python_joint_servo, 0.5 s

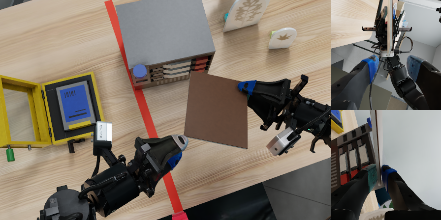R joints -5 42 -20 57 -21 -24 70, 261 -195 182, 67 74 5, 25 -29 92, 4. L joints 14 -5 7 119 -76 31 72, 192 -47 248, 21 -91 -35, 27 -29 92, 38. Camera 137 -2 817, 21 -8 -98, -35 -94 0
right.servo_j([-0.096, 0.739, -0.352, 0.991, -0.360, -0.427, 1.230])
right.gripper.move(0.004)
left.servo_j([0.241, -0.087, 0.129, 2.083, -1.318, 0.545, 1.256])
left.gripper.move(0.038)

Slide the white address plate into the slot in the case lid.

right.gripper.move(0.000)
left.servo_j([0.199, -0.023, 0.216, 1.991, -1.266, 0.516, 1.189])
